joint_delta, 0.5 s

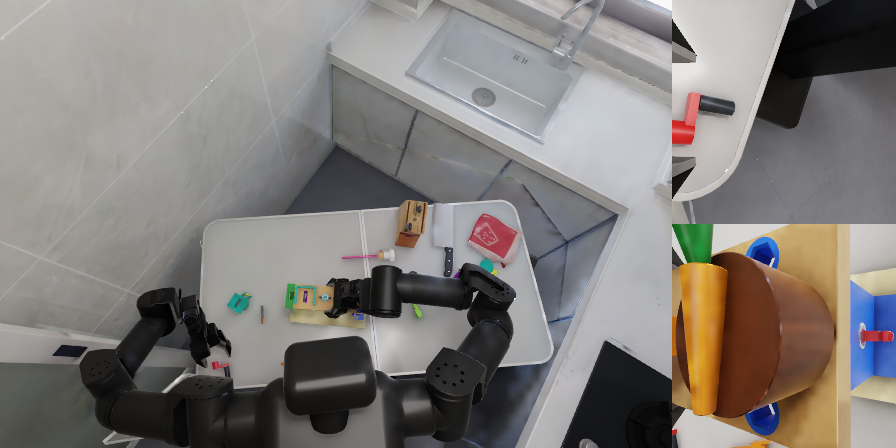R joints -52 -43 74 -131 123 -66 -2, 285 -9 162, 7 52 -85, -99 15 1, 76. L joints -24 68 -62 -79 -10 -63 -81, 139 361 77, -62 -17 -77, -34 94 6, 69. Camera 76 -20 1373, 35 -2 -93, -8 -100 0

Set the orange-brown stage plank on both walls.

R498497504500504504499488 L539543538373329539589501
